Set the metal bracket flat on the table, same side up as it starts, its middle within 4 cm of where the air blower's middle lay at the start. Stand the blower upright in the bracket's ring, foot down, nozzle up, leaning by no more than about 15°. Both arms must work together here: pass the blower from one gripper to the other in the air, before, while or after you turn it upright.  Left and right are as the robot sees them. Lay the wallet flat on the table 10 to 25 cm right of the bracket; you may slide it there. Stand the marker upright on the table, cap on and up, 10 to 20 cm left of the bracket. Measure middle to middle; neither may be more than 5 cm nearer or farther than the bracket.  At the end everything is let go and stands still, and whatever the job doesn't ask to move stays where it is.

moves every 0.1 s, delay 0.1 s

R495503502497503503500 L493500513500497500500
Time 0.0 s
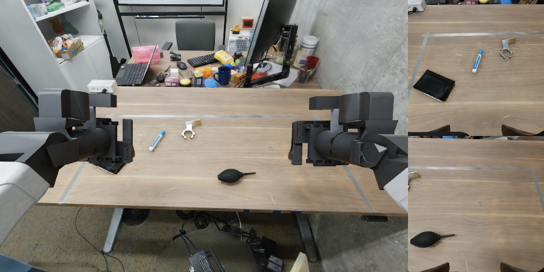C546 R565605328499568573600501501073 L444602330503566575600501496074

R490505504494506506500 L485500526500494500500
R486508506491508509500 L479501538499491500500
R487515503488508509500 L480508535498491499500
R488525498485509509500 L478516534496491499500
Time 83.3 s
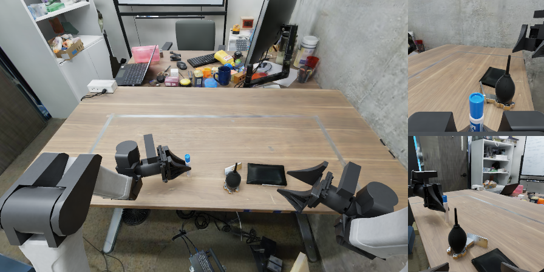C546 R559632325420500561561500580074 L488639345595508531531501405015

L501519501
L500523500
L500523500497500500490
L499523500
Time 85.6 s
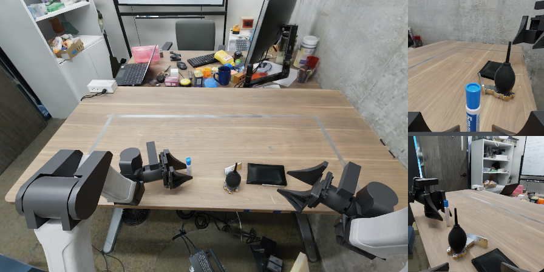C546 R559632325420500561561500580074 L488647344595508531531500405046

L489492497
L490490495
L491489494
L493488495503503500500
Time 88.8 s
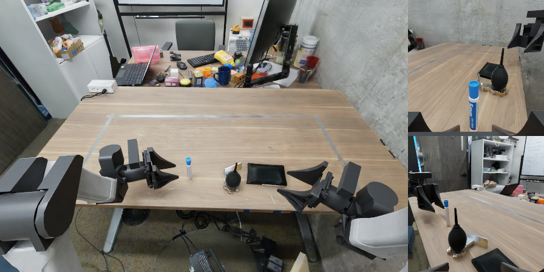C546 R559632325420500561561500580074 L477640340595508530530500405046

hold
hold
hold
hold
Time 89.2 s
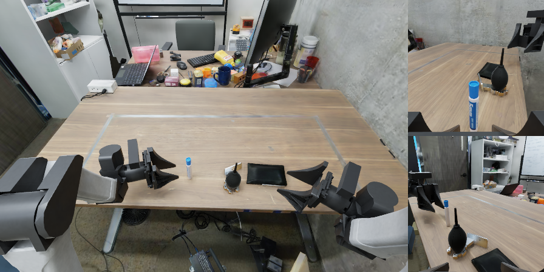C546 R559632325420500561561500580074 L477640340595508530530500405046

done
